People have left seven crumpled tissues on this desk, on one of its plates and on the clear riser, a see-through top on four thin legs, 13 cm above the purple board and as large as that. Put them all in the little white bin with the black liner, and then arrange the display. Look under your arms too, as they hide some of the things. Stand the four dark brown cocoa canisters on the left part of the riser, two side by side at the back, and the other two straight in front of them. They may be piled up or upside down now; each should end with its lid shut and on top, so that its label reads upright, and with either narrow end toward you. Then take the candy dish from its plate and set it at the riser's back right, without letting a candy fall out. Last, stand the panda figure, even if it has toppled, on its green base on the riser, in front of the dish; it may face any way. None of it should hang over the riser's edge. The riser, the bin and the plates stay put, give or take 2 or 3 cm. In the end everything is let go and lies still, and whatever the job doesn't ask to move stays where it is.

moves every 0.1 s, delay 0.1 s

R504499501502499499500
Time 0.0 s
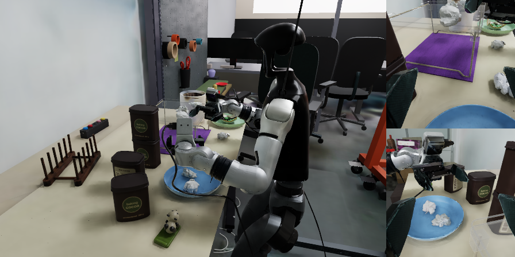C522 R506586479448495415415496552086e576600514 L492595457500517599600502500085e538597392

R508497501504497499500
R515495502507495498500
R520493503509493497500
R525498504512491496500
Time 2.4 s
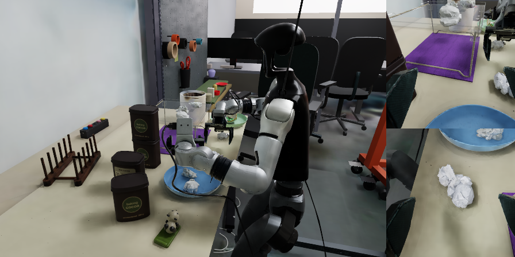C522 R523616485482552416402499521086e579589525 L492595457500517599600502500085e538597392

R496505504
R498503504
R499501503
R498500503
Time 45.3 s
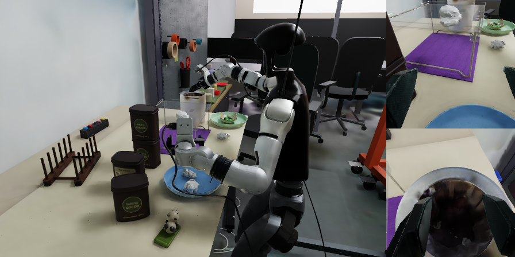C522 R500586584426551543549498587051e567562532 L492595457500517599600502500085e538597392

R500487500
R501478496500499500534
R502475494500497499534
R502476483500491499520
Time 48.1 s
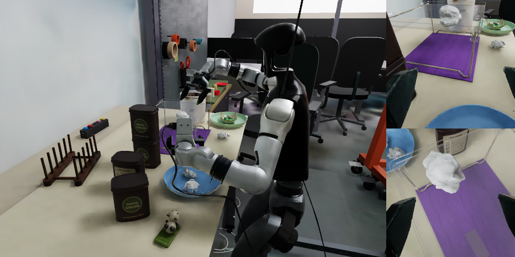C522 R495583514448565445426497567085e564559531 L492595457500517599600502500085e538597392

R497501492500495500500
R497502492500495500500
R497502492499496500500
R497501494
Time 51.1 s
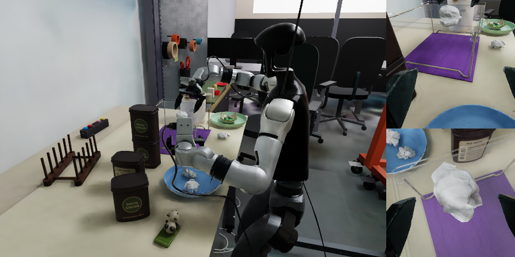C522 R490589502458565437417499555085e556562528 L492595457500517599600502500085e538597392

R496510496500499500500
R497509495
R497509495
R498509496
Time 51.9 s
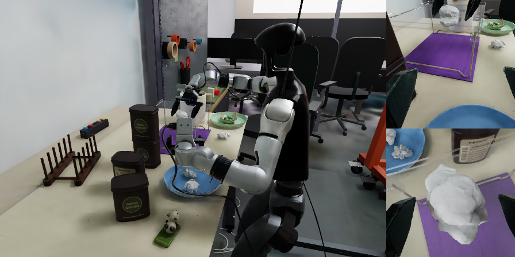C522 R487594499458566437416499554085e553565526 L492595457500517599600502500085e538597392

R500503499500499500460
R500502500500500500460
R501503500501501499460
R501503501501501499460
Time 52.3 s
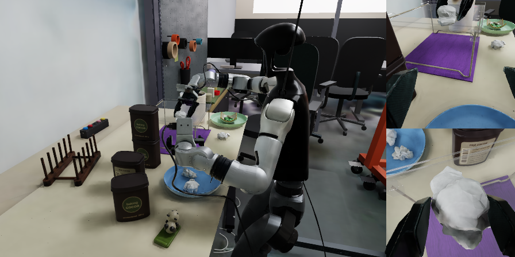C522 R487594499458565436416498554054e553565525 L492595457500517599600502500085e538597392

R501503501500500499460
R501503501500500499460
R501503501
R502503500
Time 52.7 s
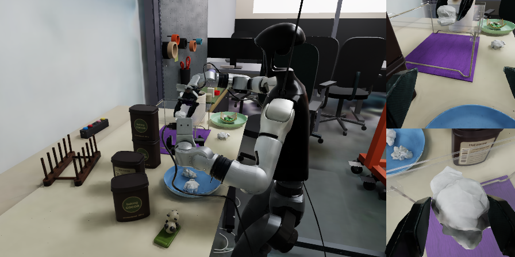C522 R487594499458565436416498554054e553565525 L492595457500517599600502500085e538597392

R501503500
R501503500
R502503501
R502503501
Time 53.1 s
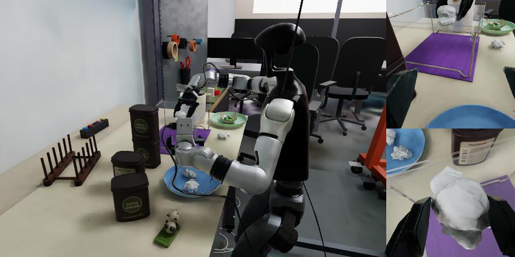C522 R487594499458565437416498554053e553564525 L492595457500517599600502500085e538597392

R501503500
R501503501
R502503501
R501503500
R501503500
R502503500
R501503500
R501503500
R502503501
R502503500
R501503500
R501503501
R502503501
R501503500
R501503500
R502503501
R501503500
R501503500
R502503500
R502496500
R502488500
R501476504500502499490
R501467506500504500490
R501465516500510500490
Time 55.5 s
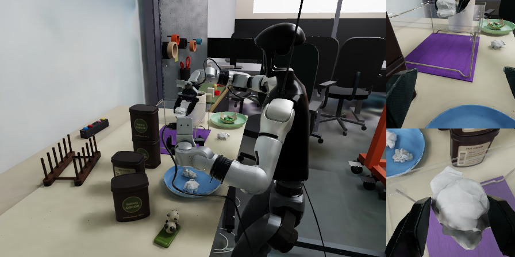C522 R487589500457566438417498555053e553562526 L492595457500517599600502500085e538597392

R501465524500514501490
R501468531501518501490
R500471534501521502490
R501478536500522502490
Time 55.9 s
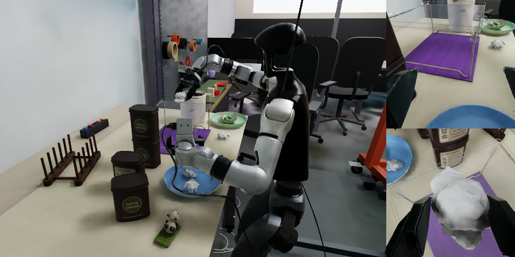C522 R487576510445566448428495569053e556555527 L492595457500517599600502500085e538597392

R502483537500521502490
R502490525500514501490
R502492526499515502490
R502493533499518502490
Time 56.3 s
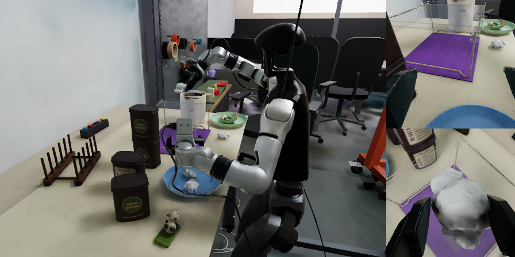C522 R487570523432564464448492585053e560552529 L492595457500517599600502500085e538597392

R502495526499514502490
R503497528499514501490
R504496534499517502490
R504498527499514501490
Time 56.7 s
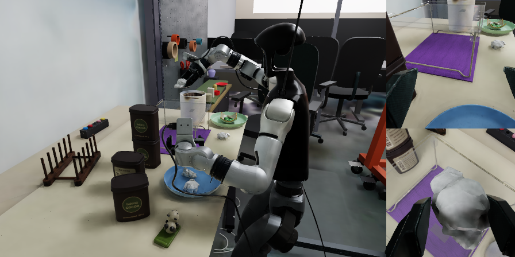C522 R488567532425562476463491592053e562552530 L492595457500517599600502500085e538597392

R504499529499515501490
R504500534499518501490
R504501528499514501490
R505502530499515501490
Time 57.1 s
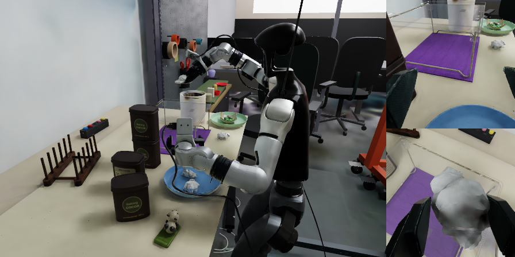C522 R489566543420560490482491598053e564551530 L492595457500517599600502500085e538597392

R505502535499518502490
R505502528499514501490
R506503530499515501490
R507505536499517501490
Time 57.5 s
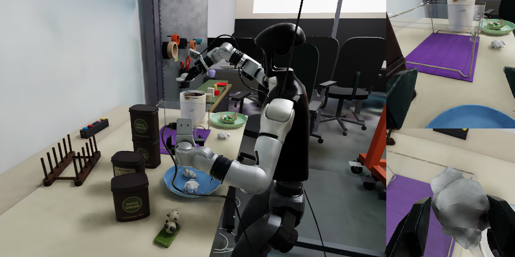C522 R491566555418558506502492600053e564552530 L492595457500517599600502500085e538597392

R505505529499514501490
R506508529499515501490
R507511534500517502490
R506510529500514502490
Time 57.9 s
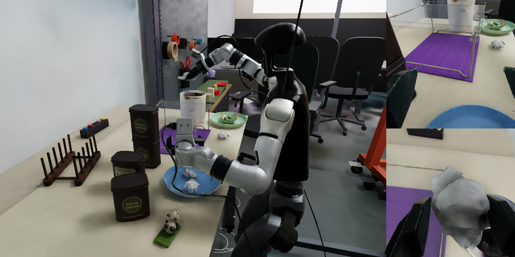C522 R494567567420556522523494597053e564553530 L492595457500517599600502500085e538597392

R506513527500512503490
R507518529499513503490
R506516523499511502490
R505515520500510502490
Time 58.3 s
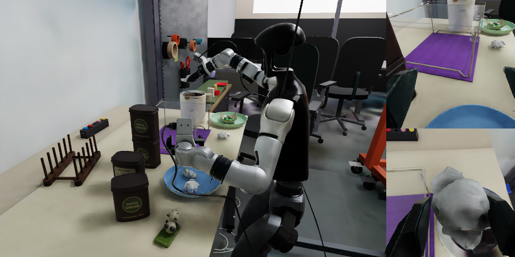C522 R496572575422554533536496593053e564556531 L492595457500517599600502500085e538597392

R506518518500509502490
R505519517500508502490
R503511511500505502490
R501510507501503501490
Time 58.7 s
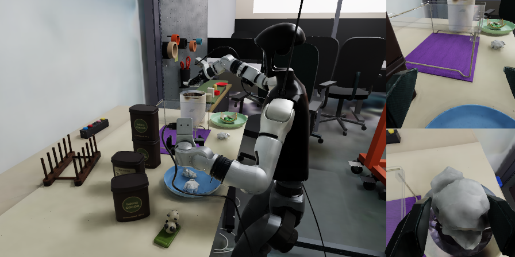C522 R499578582425552541547498588053e565559531 L492595457500517599600502500085e538597392

R501512505
R501513503
R501511503501501500490
R501509502e499509500
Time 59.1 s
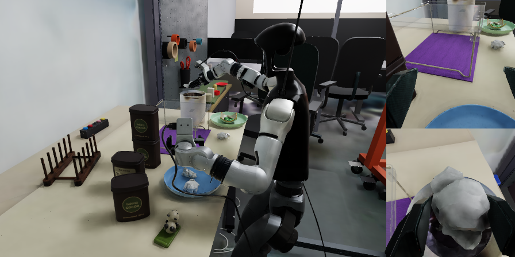C522 R499582584425551543549498587053e565561531 L492595457500517599600502500085e538597392

R499507500
R500507500
R501507501
R500506500
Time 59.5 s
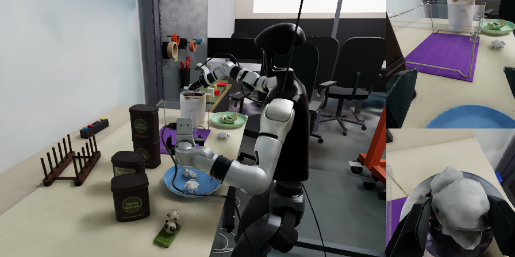C522 R499585584425551543549500587053e565564531 L492595457500517599600502500085e538597392

R500503500
R500502500
hold
hold
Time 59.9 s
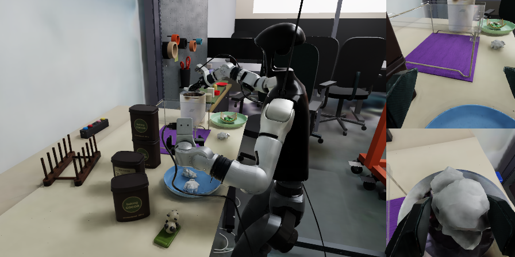C522 R499586584425550543549499587053e565565531 L492595457500517599600502500085e538597392

hold
hold
hold
hold
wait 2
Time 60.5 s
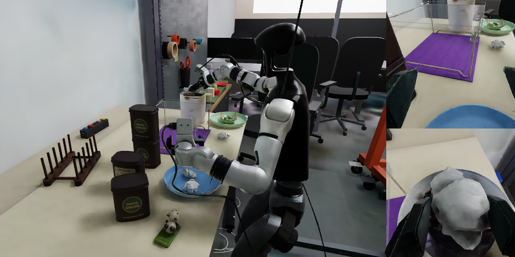C522 R499586584425551543549498587053e565565531 L492595457500517599600502500085e538597392

hold
hold
R501500500500500500524
R501500500500500500524
R500499500499500500519
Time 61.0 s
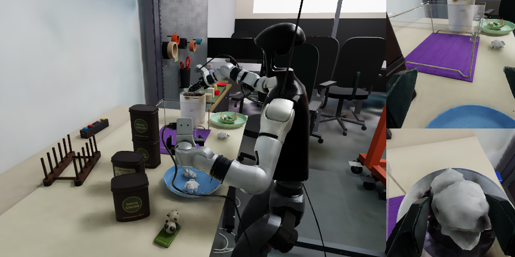C522 R499586584425551543549498587064e565565531 L492595457500517599600502500085e538597392

hold
hold
hold
hold
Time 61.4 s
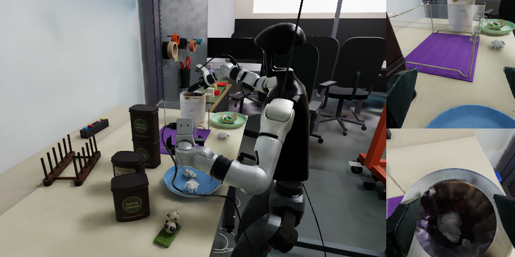C522 R499586584426551543549498587075e565564531 L492595457500517599600502500085e538597392

R500492500
R500485500
R503481499500500500511
R506481499500500500511
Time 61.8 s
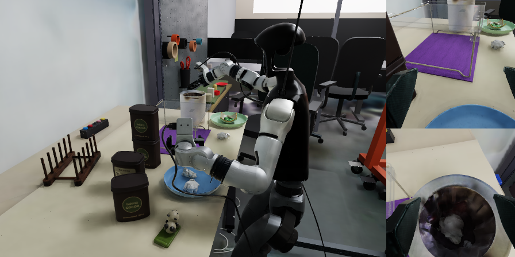C522 R499581584425551543549499587080e566563532 L492595457500517599600502500085e538597392

R513485490500497500506
R519489483499494501500
R524495475499491502500
R523496470498488504500
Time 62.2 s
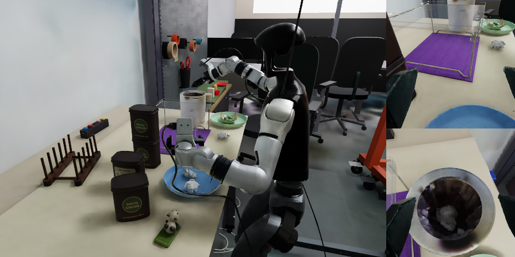C522 R506580582426553541547497588085e572562533 L492595457500517599600502500085e538597392

R519494471498489505500
R517493472497487504500
R519496472496484502500
R516497479497487501500
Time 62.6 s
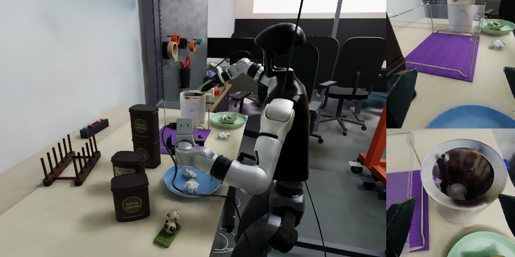C522 R517585572422557526532501595085e587563533 L492595457500517599600502500085e538597392

R514498479497486500500
R516503478496483498500
R520510476497482495500
R519512475499483495500
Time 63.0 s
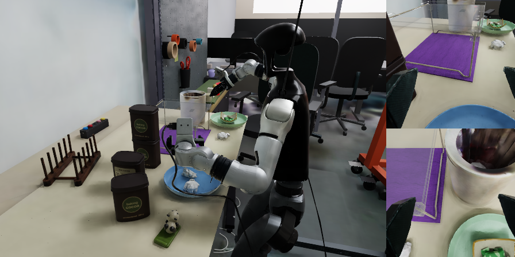C522 R524590563423563507514506599085e595561532 L492595457500517599600502500085e538597392

R513508479501487497500
R511508480502488499500
R512514478502488498500
R515518476503488497500
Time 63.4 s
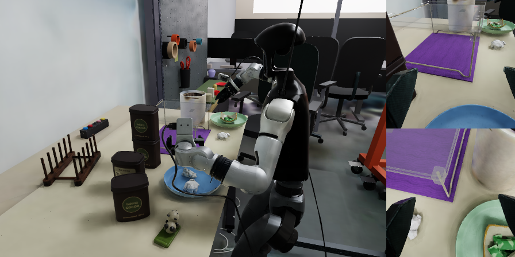C522 R529596556426567495500507600085e599562530 L492595457500517599600502500085e538597392

R514518475504488497500
R514520475505489498500
R513520476505489498500
R512520477505490497500
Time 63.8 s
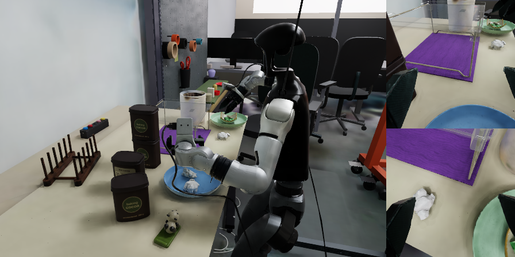C522 R535604546431571486486505599085e605566528 L492595457500517599600502500085e538597392

R511518481505492497500
R510517484504494498500
R508512490502496499500
R507509492502497499500
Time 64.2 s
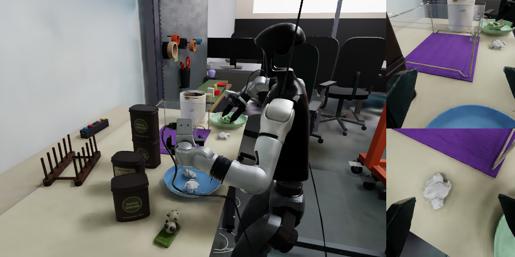C522 R538611537435574482475501597085e609568525 L492595457500517599600502500085e538597392

R507509493502497498500
R507509494502498498500
R506508495501498498500
R506507496
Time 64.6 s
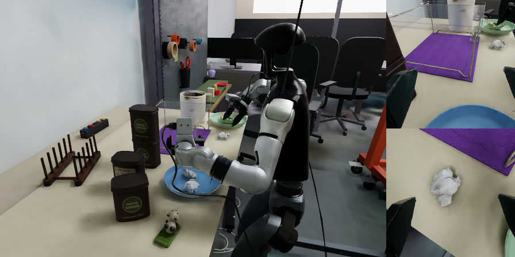C522 R540614534437575481471500596085e610569525 L492595457500517599600502500085e538597392

R505505498
R505505499501500499500
R505505498501499499500
R506507497
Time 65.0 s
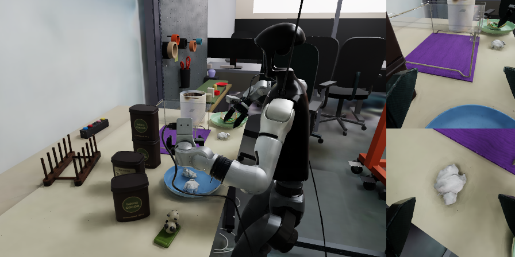C522 R540616533438576480469500595085e610569524 L492595457500517599600502500085e538597392

R505505499
R504503500
R503501502
R503501502
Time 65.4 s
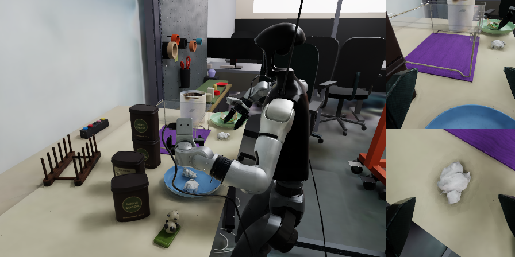C522 R541616532438576479468499595085e611570524 L492595457500517599600502500085e538597392

R503501502
R503501502
R503501502
R503501503
R503501503
R502500502
R502500502
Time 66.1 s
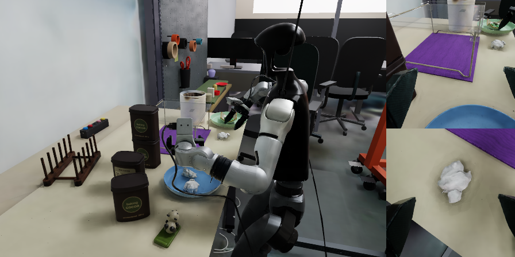C522 R541617532438576479468500595085e611570524 L492595457500517599600502500085e538597392

R502500502
R502500502
R502500502
R501500502
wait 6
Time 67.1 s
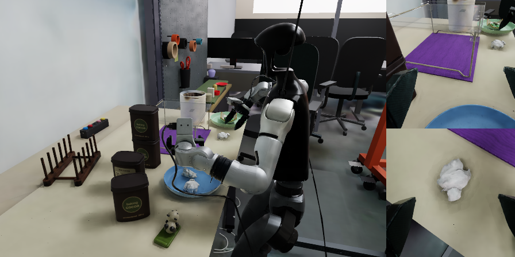C522 R542617532438576480469500595085e611570524 L492595457500517599600502500085e538597392

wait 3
R495506498
R491512497
R488518495
R490520494
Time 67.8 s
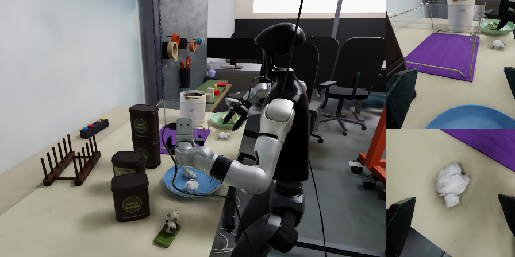C522 R539619532437575480469499595085e610571524 L492595457500517599600502500085e538597392

R492519494
R495515495
R496512496
R496510497
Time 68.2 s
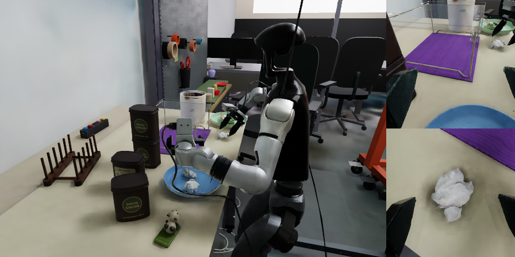C522 R535624530438576480469499595085e606574526 L492595457500517599600502500085e538597392

R496509497
R497508498
R497508497
R496508497
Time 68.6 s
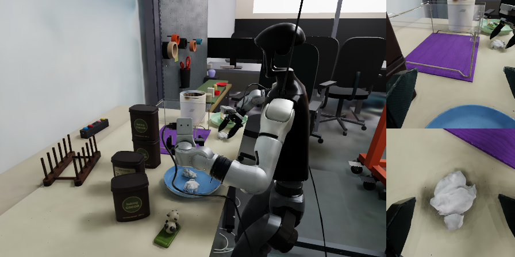C522 R534626530438576480469500595085e605576526 L492595457500517599600502500085e538597392

R496507497
R499505498501499499460
R500502499501499499460
R500500499500499499460
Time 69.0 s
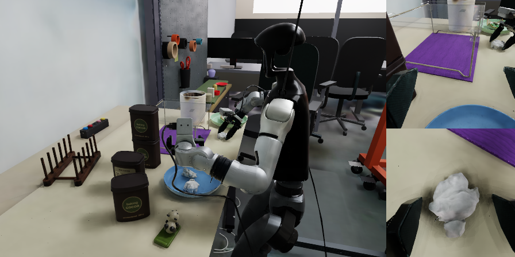C522 R533628529438576480469499595052e604578526 L492595457500517599600502500085e538597392

R500500499500499499460
R499500499500499500461
R499500499500499500462
R499499499500499500462
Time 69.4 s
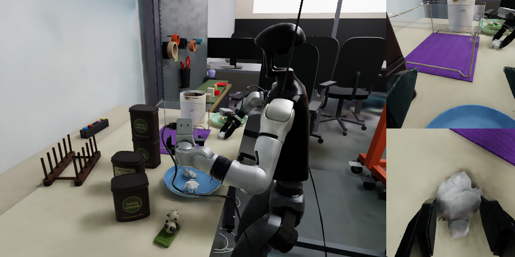C522 R533629529438576480469499595040e603578526 L492595457500517599600502500085e538597392

hold
hold
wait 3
R500493499
R500486499
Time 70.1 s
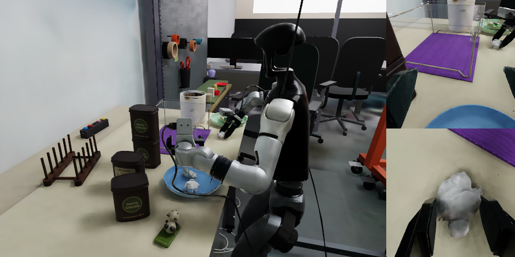C522 R533628529439577480468499595040e603577526 L492595457500517599600502500085e538597392

R499476501
R499472504
R499466516499503502490
R499463526498505504490
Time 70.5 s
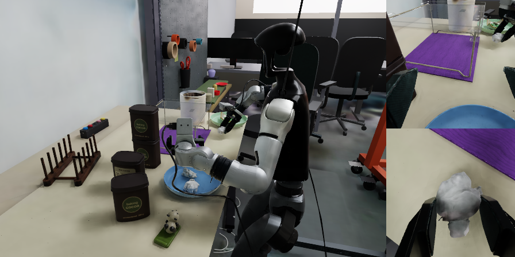C522 R533619531439577480468499595040e604572527 L492595457500517599600502500085e538597392

R499460540498508506490
R500460548498509507490
R497459553498511508490
R495459555498513508490
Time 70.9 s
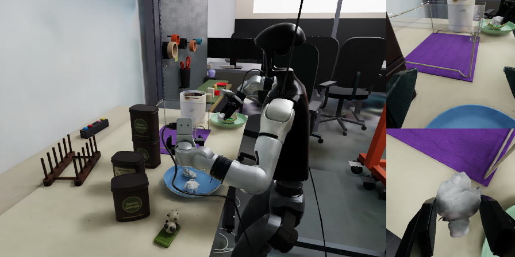C522 R533606546433572484477500597040e602567529 L492595457500517599600502500085e538597392

R489460552499516509490
R486463549498518509490
R481468541498520509490
R479472536498521508490
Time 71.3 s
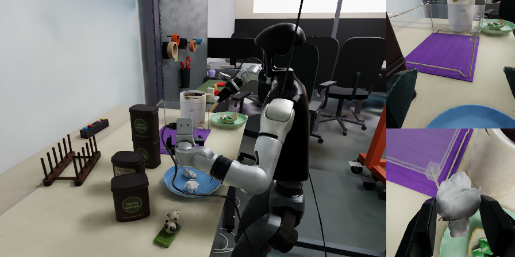C522 R527592561423564496493498600040e596564531 L492595457500517599600502500085e538597392

R477478530498522506490
R475480527498522505490
R475487525498521504490
R476492525499521502490
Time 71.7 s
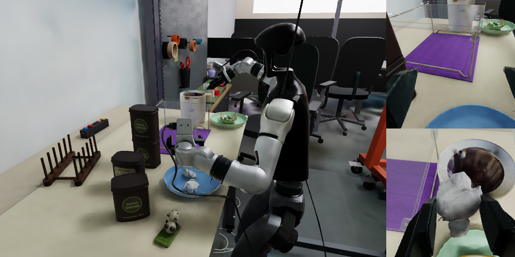C522 R517580571417553515517499599040e587563533 L492595457500517599600502500085e538597392

R484498520500516500490
R482501519500515499466
R479501519501514499466
R482501514501511499466
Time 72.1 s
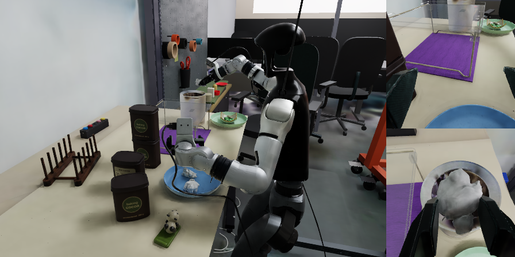C522 R506576578419550531537501593036e575563533 L492595457500517599600502500085e538597392

R488508515502510497490
R487509512502508498490
R484506510502507499490
R490508508502505499490
